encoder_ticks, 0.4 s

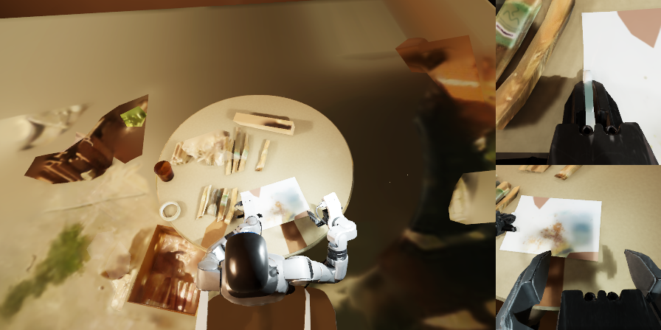R joints -1 -44 -42 -33 -6 79 83, 245 -282 199, 74 30 -60, 36 -93 -3, 84. L joints -35 6 -54 16 -69 13 75, 331 5 13, 70 16 -69, 22 -98 0, 8. Camera -131 2 1184, 52 -1 -85, -7 -100 -2
2033,1547,1572,1668,1980,2944,2996,84,1654,2121,1430,2236,1258,2194,2899,8

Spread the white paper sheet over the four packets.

2033,1547,1572,1668,1980,2944,2996,84,1658,2117,1431,2245,1269,2192,2899,0
